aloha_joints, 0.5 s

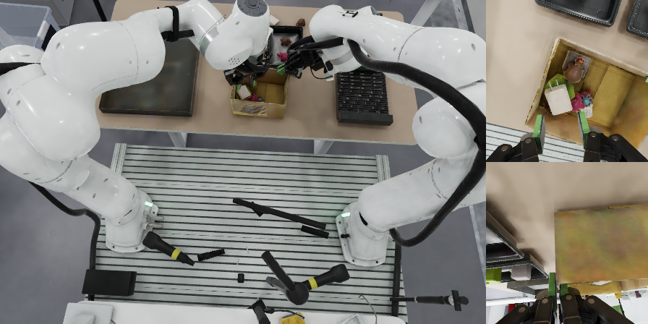R joints 15 -1 10 -136 61 140 74, 471 -95 93, 5 64 -77, -100 8 0, 4. L joints -26 -1 -21 -123 5 124 -70, 383 27 129, 9 3 -100, 35 -94 0, 41. Camera -203 7 988, 34 1 -94, 5 -100 0
[-0.454, -0.014, -0.371, -2.142, 0.092, 2.156, -1.227, 0.50, 0.255, -0.020, 0.181, -2.373, 1.058, 2.442, 1.291, 0.04]

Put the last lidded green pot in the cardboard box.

[-0.531, -0.236, -0.276, -2.511, -0.098, 2.636, -0.494, 0.43, 0.252, -0.038, 0.176, -2.365, 1.032, 2.421, 1.320, 0.36]
